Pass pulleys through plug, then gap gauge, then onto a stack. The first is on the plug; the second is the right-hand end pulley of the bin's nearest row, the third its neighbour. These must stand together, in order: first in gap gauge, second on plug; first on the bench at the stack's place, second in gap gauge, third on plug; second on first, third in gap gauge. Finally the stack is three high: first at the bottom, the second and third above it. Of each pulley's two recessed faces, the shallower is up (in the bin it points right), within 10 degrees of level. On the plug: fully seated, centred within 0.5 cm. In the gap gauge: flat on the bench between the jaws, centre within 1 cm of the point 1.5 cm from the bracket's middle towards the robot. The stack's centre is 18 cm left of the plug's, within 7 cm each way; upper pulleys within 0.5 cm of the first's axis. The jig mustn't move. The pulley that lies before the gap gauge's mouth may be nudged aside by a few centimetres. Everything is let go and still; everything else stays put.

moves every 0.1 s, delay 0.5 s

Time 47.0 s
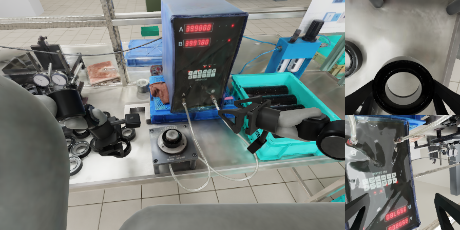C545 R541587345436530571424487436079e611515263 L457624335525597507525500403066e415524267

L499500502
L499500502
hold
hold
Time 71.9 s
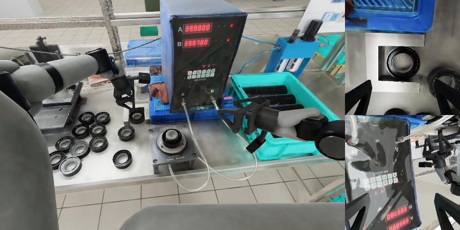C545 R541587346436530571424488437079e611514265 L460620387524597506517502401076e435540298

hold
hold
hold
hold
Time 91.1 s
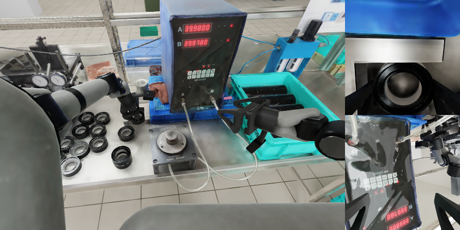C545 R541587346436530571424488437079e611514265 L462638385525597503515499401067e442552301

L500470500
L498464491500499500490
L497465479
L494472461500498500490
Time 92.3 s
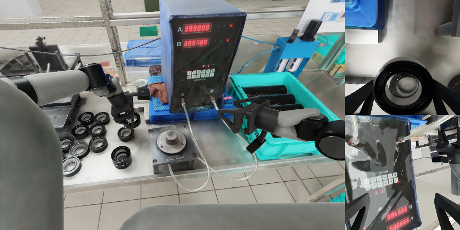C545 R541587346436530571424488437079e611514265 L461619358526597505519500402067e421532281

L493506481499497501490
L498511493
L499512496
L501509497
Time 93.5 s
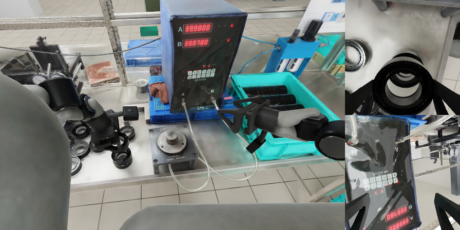C545 R541587346436530571424488437079e611514265 L457616335525597506525500403067e414522264

L501522496
L501519496
L500515497
L501509498
L501505499
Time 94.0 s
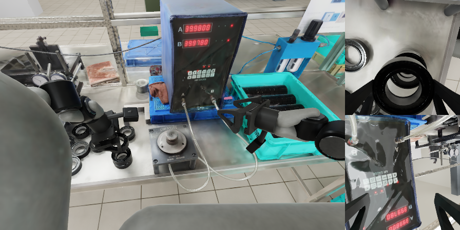C545 R541587346436530571424488437079e611514265 L456619335524597507525501403067e414523265

L501502500
hold
L500500500500500500518
L501500500500500500518
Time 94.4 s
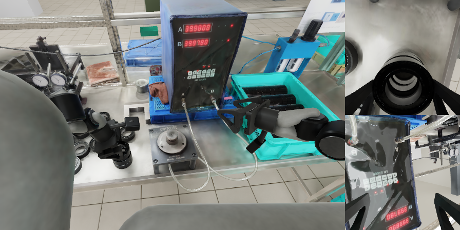C545 R541587346436530571424488437079e611514265 L456626333525597506525499403067e414526266

L500500500500500500515
hold
L499493500
L500487500
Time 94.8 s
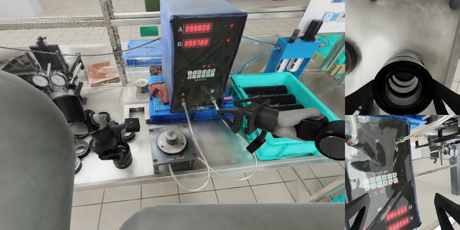C545 R541587346436530571424488437079e611514265 L456627334524597506525500403069e414527266

L500475499
L501465498
L499464497
L499468497
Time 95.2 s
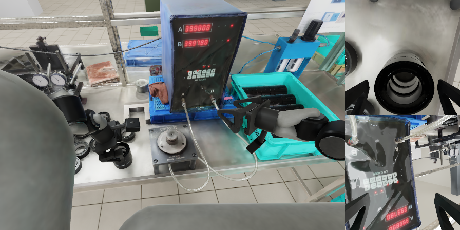C545 R541587346436530571424488437079e611514265 L456627334525597506525500403083e414526266

L500478497
L500485497
L500493496
L501496496
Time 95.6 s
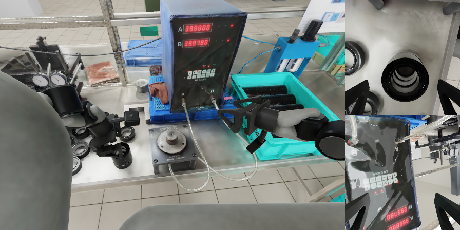C545 R541587346436530571424488437079e611514265 L457617335524597507524501403083e414522264

L501498496
L501498496
L502498496
L502498496
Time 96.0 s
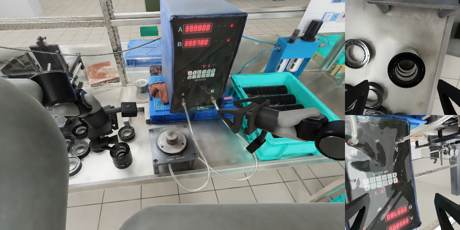C545 R541587346436530571424488437079e611514265 L456611335524597507524501403083e414518261

L501498498
L500498499
hold
hold
hold
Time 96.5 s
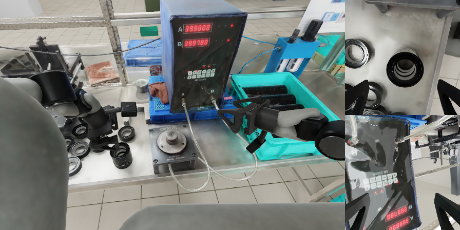C545 R541587346436530571424488437079e611514265 L457611334524597507525500403083e414518261

hold
hold
hold
hold
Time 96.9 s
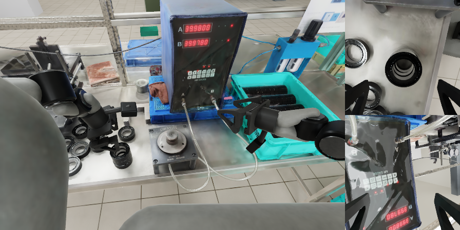C545 R541587346436530571424488437079e611514265 L456611334525597506525500403083e414518261

hold
hold
hold
hold
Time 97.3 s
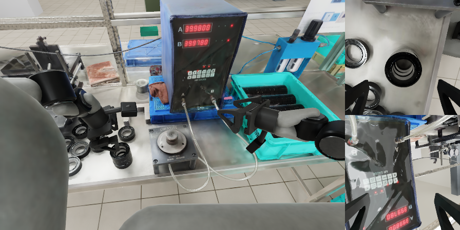C545 R541587346436530571424488437079e611514265 L456611334525597506525500403083e414518261

hold
hold
hold
hold
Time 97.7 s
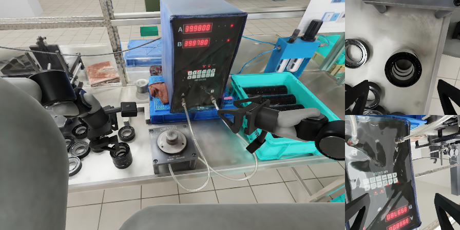C545 R541587346436530571424488437079e611514265 L457610334525597506525500403083e414518261

done
